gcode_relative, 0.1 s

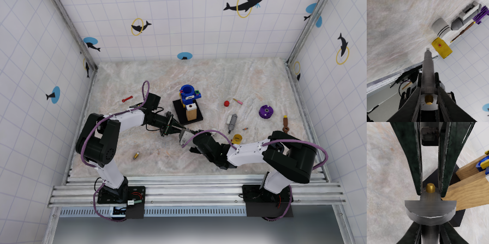R 251 4 85, 75 45 -48, 66 -43 62, 17. L 265 43 97, -13 -87 -47, 66 -43 61, 16. Camera -174 2 945, 49 4 -87, 0 -100 -4

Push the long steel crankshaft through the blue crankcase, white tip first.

T1 G91 G1 X0.0 Y0.0 Z0.0 A0.0 B0.0 C0.0 S30.7
T2 G91 G1 X0.0 Y0.0 Z0.0 A0.0 B0.0 C0.0 S5.9
